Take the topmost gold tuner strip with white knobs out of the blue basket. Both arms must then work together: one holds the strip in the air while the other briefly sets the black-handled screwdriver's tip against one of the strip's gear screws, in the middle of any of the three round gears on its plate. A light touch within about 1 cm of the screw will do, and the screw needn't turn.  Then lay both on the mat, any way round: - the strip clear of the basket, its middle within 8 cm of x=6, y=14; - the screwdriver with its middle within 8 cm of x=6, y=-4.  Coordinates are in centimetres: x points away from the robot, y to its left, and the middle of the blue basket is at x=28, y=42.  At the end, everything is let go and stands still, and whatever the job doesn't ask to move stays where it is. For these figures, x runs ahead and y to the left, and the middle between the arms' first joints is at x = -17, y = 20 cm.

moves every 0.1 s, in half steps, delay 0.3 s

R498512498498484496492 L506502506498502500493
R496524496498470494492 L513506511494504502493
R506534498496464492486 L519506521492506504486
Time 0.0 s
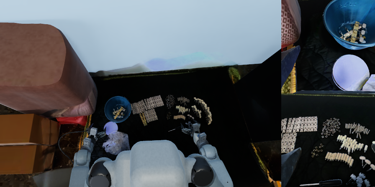C570 R590833314476558578596501528101e618743178 L426833308518559579597502476101e420749167

R506538494495464490490 L523504527492506504489
R506536496495464490487 L530506531492508504481
R504538494496464492491 L534508534490510505486
R508536496495464490487 L538510538486510505476
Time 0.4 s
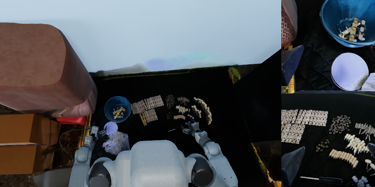C570 R588836313462560570588499548090e626741185 L428835310519563575596503474090e418751170

R508536494495464490491 L540510542486512505482
R506534496496464492487 L542510544486512505473
R506536496496466492491 L540514544486512507482
R508536498495466490487 L540514544486512507474e458526584
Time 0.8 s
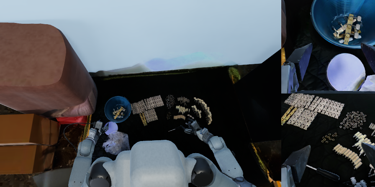C570 R588842312449564557571495570075e635740197 L435838315521571568595503468066e412756179

R506536496495464490491 L538516544484512507482e457522590
R506534498495464490487 L536522540484512507486
R506534500496464492491 L536524540486512507494
R506532500498464492487 L528534535484514509500
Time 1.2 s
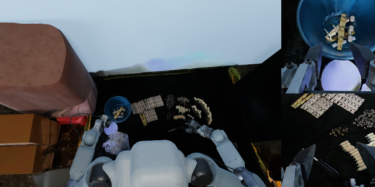C570 R587848311439569540550494586061e639742209 L442842323523579557591503460036e405761195

R508532502497466490491 L526538533482514509500e430446654
R504532500496466492491 L522544531482512509500e457458642
R502532500496466492495 L514544531485512511500
R504532502498466492500 L509546526492508506500
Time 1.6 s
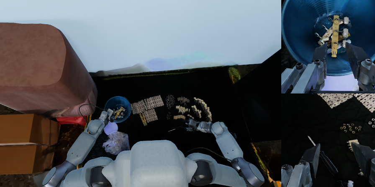C570 R587855310435573521525494597047e640747220 L450847330524585546588501452027e390757219

R502528500498470494500 L501540524
R504520502498480496500 L507532510
R504520500496482496500 L507524510e502494534
R504520498496480494500 L505520512e498488536
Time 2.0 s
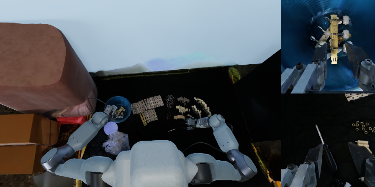C570 R586860309436577503499495600040e638753230 L453855336523590538585501447027e386752241

R500518500498482496500 L497520510
R502514500500486496500 L500516508
R504516498498486496500 L504514506
R502516498498484496500e496502536 L504510508e499490526
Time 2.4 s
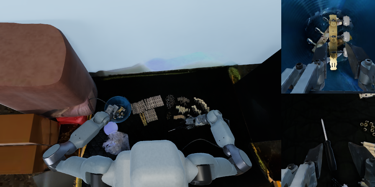C570 R586864309439579493484497599040e635758237 L455860337523590537585500447027e387752246

R502516500498482496500e496498540 L504512508e498486530
R506516498498482496500 L496512508
R506512498498490496500 L496508504
R502508498
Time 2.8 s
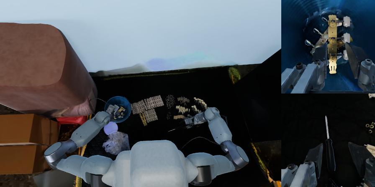C570 R586866308442580485473498596040e633759243 L456863338523590537585500447027e388753248

R504504498 L502498504e499494512
R504502500e504494506 Le499494510
R504502498e504494506 L496500504
R508502500 L496500502
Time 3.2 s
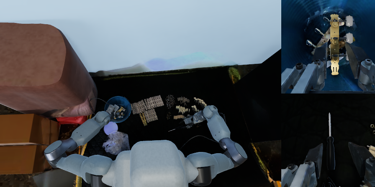C570 R586868308444581481466499594040e632760246 L456864339523590537585500447027e388752250

R506502500
R504502500
R504502500
R504502500
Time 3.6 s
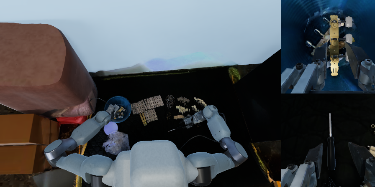C570 R586868308445581481466500594040e633759247 L456864339523590537585501447027e387751251

R504502500
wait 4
R502518498 L504516508498500500500
R502538494 L509530516
R499550490500502500495 L513540515498502500500
R499546490500502502495 L511538513e518512533
R502538492 L509534512e516506533
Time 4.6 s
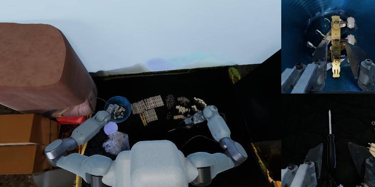C570 R587870308445581481467500594040e632760247 L456866340523590537585501447027e388752252

R500532494e491506516 L505526512
R498520498e497500514 L502518506
R500516498 L504514506
R500516498 L506512506
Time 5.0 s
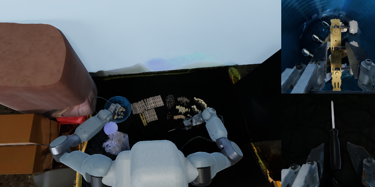C570 R587879307444581482468499595036e629763248 L458872343523590537584500446027e392755257

R496516498 L508514504e507496522
R498516498 L506514504e505494524
R498516500 L504512506
R496516498 L506512504
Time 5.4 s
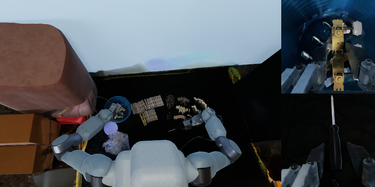C570 R587882306444581482468499595036e628764251 L458875344523590536584500446027e393756259

R496510498 L506510502
R496504500500500500464 L504506500498500500474
R498502500500500500464 L504502500498500500474e501496510
R498500500500500500475 L504500500500500500483e501494510
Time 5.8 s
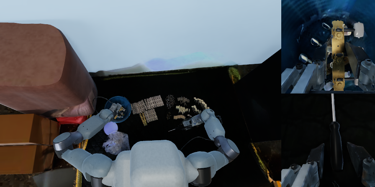C570 R587885306444581482468499595036e626765252 L459878345523590536584501446027e394755262

R496500500500500500484 L502500500500500500483
R496500500500500500484 L502500500500500500483
R496500500500500500484
hold
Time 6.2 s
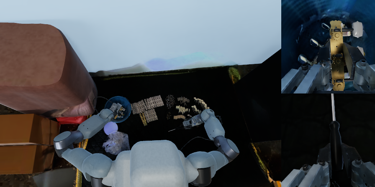C570 R587885306444581482468499595017e626766252 L459878345523590536584501446018e394755263

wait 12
R494490498 L500488500
R492480496 L502476502
R490466497 L502450506
R486458497 L500434506
R482450497500504500490 L502410508
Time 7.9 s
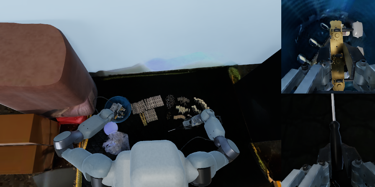C570 R588884306445581482469500595017e627765251 L459877345522591536584500446018e394754263

R480444495498510496490 L504398504e466444498
R478436493498514494490 L508386506506502502490e466442496
R472428493500516494490 L512386499512504507490
R470426494500516496490 L543402478514502509490
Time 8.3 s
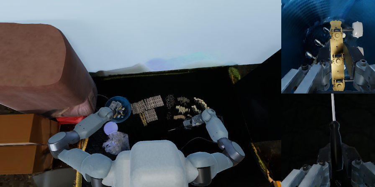C570 R587877305445582483473502596017e632760247 L459864345522591535585500447018e389749262

R470426492500516496490 L566416463514502509490
R470436494500514496490 L582454450512504505490e507504514
R470444492500512496490 L578482452510504505490e517512527
R470450494500510496490 L570494454508504508490
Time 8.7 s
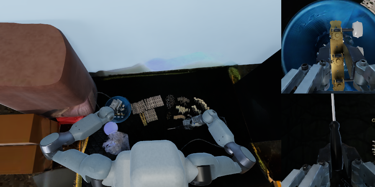C570 R584864304448585489487505599017e639751240 L462843344515589543584511447018e385742260

R468454492500510496490 L568496458510502505490
R462456494500510498490 L570504454508502506490
R460458492500510498490 L568508450506502506490e540534536
R454466494500510496490 L566514455508502506490e544532542
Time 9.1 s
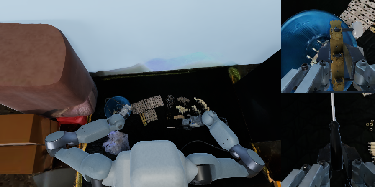C570 R581855303452587494499507600017e644743236 L476838337511586550583520448018e389746264

R448474495500510496490 L560518461510502507490
R444478495500510498490 L560524459508502508490
R442488495498512498490 L556536457508500508490
R442498497498512498490 L552544461508500508490e563550517
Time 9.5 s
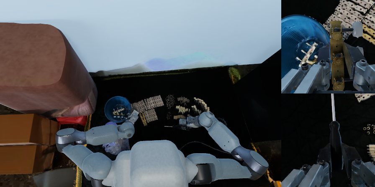C570 R575849303455589497509507599017e645739234 L488840329507582556581528449018e398754270

R442502497500510498490 L548548461506500508490e565546515
R446504499500508498490 L544548468508500508490
R446506499500506500490 L544552468508500508490
R448508499500506500490 L542556464509500510490
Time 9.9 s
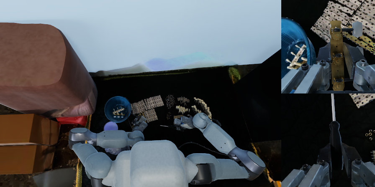C570 R566848302458591500519508598017e643744234 L500846321503579562580535451018e410765273

R454506498 L538550468509500510490
R460502498 L533546470506500508490
R468502502 L525538479506500506490
R472500501 L519530483504500504490e530530464
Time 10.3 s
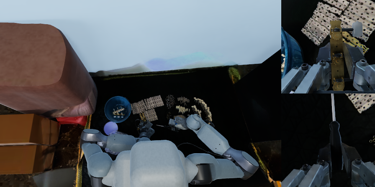C570 R558851302461592502525509596017e640750234 L510854316499574567578543454018e423775272

R480498501 L509522487e516524461
R484500501 L507520486
R484500501 L510516491
R484500499 L512514491
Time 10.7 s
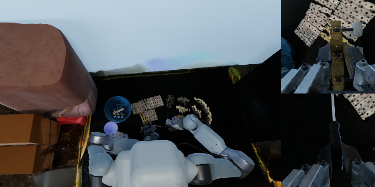C570 R553852302460592502525509596017e637754234 L515860312497571570576547455018e432780268

R488500501 L510514491e513514473
R486500501 L509512489500500502490e512516469
R486500501 L507514488
R488502501 L508512492
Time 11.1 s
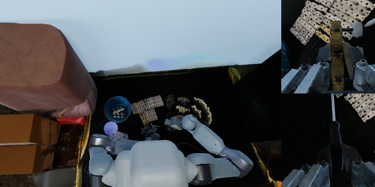C570 R551853302460592502525509596017e636755235 L517863311497571570576547455018e434783265

R492500500 L504508496
R496500502 L502506496e501506484
R498500502 L500502498e499506484
L498504496
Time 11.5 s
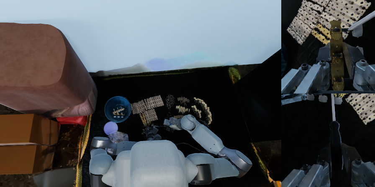C570 R549853302460592502525509597017e636756235 L519865310496571570575548455018e436785261

L496502498
L498504498
L498502498
L498502498
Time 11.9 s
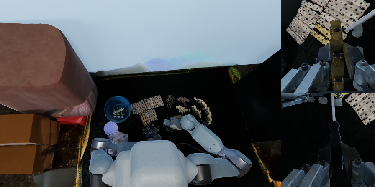C570 R549853302460592502525509597017e636757235 L519865310496571570576548455018e436785260

hold
L498502498
L498502498
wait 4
R494506502500500500505
R488510505
R488510505
R492510504
R494512504
R494512502
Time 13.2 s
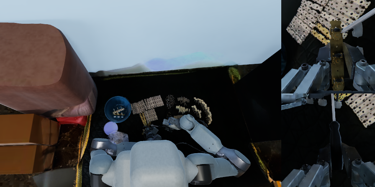C570 R547854303459591502524508597017e634758236 L519865309496571570575548455018e436785260

R496512502
R498508502
hold
hold
